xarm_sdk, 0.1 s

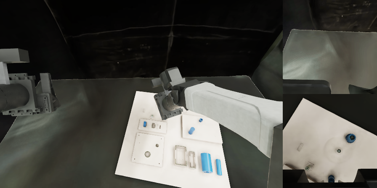R 364 -148 33, 41 12 -90, 27 -96 0, 29. L 334 249 215, 73 1 -69, -1 -100 -2, 74. Camera 86 -31 546, 63 -3 -78, -7 -100 -2
right.set_servo_cartesian([363.7, -147.5, 33.2, -179.8, -25.4, 15.4])
right.set_gripper_position(332)
left.set_servo_cartesian([333.9, 249.0, 214.7, -178.3, -46.6, -1.8])
left.set_gripper_position(848)

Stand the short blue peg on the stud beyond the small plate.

right.set_servo_cartesian([367.3, -147.8, 23.2, -179.7, -25.4, 15.0])
right.set_gripper_position(324)
left.set_servo_cartesian([333.8, 249.0, 214.6, -178.3, -46.5, -1.9])
